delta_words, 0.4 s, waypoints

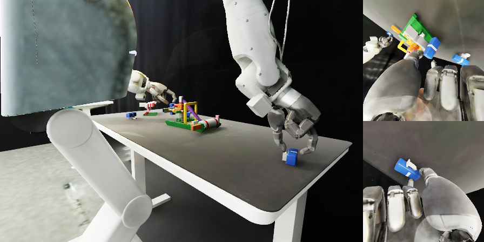R 302 174 485, 0 100 1, -82 -1 57, 33, tips -38 -75 203, -34 -112 202, -18 -75 101, 2 -78 93, 20 -85 82. L -63 97 1024, 52 75 -40, 62 -1 78, 36, tips -49 78 197, -48 123 198, -21 77 100, 0 79 94, 18 86 83. Camera 200, 0 19 98, 100 0 0

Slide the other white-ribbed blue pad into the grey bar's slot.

R down 14 tipaway 0 open 2t500500500i500501500r500500500 L right 0 open 2t500500500i500500500
